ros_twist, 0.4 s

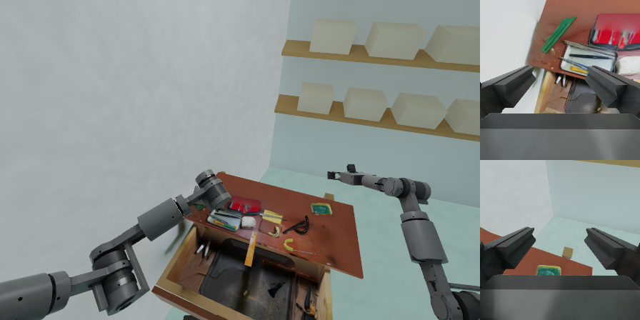R 754 -458 391, 75 0 -67, -1 -100 -2, 74. L 615 147 332, 31 12 -94, -10 -98 -16, 74. Base. Camera 108 1 1122, 71 0 -70, -1 -100 -1

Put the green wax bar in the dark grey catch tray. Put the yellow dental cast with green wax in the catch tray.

right_twist: {linear: {x: 0.000, y: 0.000, z: 0.000}, angular: {x: 0.00, y: 0.00, z: 0.00}}
right_gripper: {position: 0.074}
left_twist: {linear: {x: 0.038, y: -0.001, z: -0.038}, angular: {x: 0.05, y: 0.23, z: -0.45}}
left_gripper: {position: 0.074}
cmd_vel: {linear: {x: 0.000, y: 0.000}, angular: {z: 0.000}}
